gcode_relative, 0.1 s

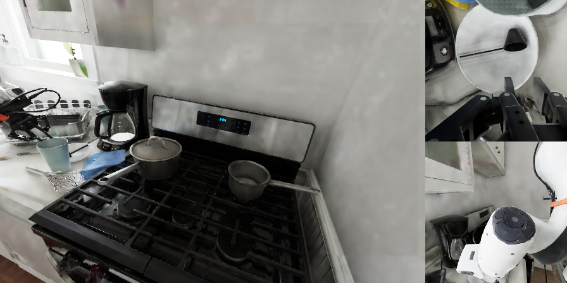R 426 262 99, 42 -24 -88, -85 24 -47, 26. Camera 123 -601 480, 83 34 -44, 42 -90 11

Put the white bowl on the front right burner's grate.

G91 G1 X-0.3 Y-0.6 Z-0.7 A0.6 B-0.5 C-1.4 S25.9
